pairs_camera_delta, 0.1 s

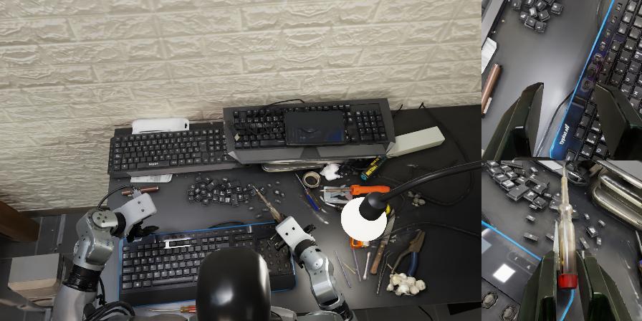R 104 155 1005, -44 -51 74, 79 -62 4, 14. L -218 146 934, 50 8 87, 46 82 -34, 41. Camera 1014, -2 -48 -88

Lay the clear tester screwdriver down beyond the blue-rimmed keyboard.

R: position x=-28 y=-2 z=-4 rotation rx=+4.7 ry=-1.3 rz=-10.1 grip=-14 | L: position x=-1 y=-4 z=-3 rotation rx=+0.9 ry=-0.1 rz=-0.2 grip=-1
